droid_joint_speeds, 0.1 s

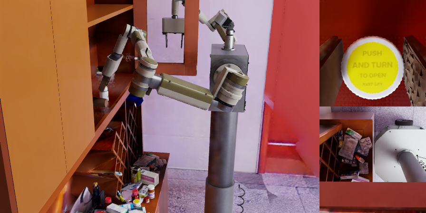R joints 49 23 -108 -55 -125 -38, 308 -479 716, 1 -3 -100, -100 0 -1, 84. L joints -23 74 -84 -88 90 -69, 586 136 625, 41 0 -91, 0 -100 0, 37. Camera 81 1768 1139, 13 -93 -34, -99 -14 0

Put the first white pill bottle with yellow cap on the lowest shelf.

[0.00, 0.00, 0.00, 0.00, 0.00, 0.00, 0.00, -0.03, 0.01, 0.01, 0.01, 0.01, -0.03, 0.61]
